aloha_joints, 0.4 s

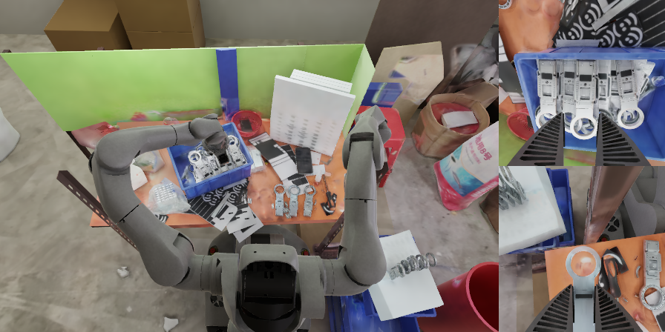R joints 45 -1 154 -61 -28 62 -48, 457 -386 99, -21 6 -98, 8 100 4, 31. L joints -65 42 143 -114 2 1 -52, 582 196 200, 41 7 -91, -40 91 -12, 52. Camera -171 36 1246, 54 2 -84, 3 -100 0
[-1.132, 0.729, 2.491, -1.995, 0.036, 0.021, -0.911, 0.44, 0.787, -0.019, 2.689, -1.056, -0.485, 1.082, -0.845, 0.26]

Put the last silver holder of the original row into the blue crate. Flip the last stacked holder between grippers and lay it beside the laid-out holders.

[-1.060, 0.738, 2.330, -1.807, -0.217, -0.102, -0.994, 0.45, 0.960, -0.057, 2.757, -1.257, -0.654, 0.757, -0.911, 0.00]
